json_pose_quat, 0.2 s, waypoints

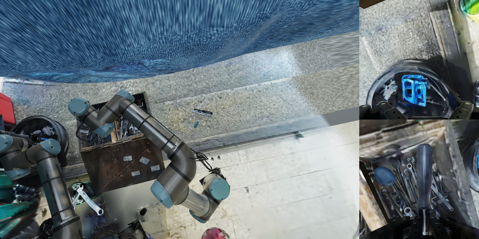R 678 86 313, 13 16 -98, 61 76 21, 6. L 729 439 268, 13 16 -98, -78 63 0, 87. Camera 220 -188 1347, 21 -12 -97, -53 -85 -1
{"right": {"position": [0.678, 0.086, 0.313], "rotation": [0.036, 0.330, 0.938, 0.097], "gripper": 0.006}, "left": {"position": [0.729, 0.439, 0.268], "rotation": [0.093, -0.429, 0.897, 0.045], "gripper": 0.087}}

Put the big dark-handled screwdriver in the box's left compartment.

{"right": {"position": [0.682, 0.099, 0.273], "rotation": [0.035, 0.331, 0.938, 0.096], "gripper": 0.002}, "left": {"gripper": 0.088}}
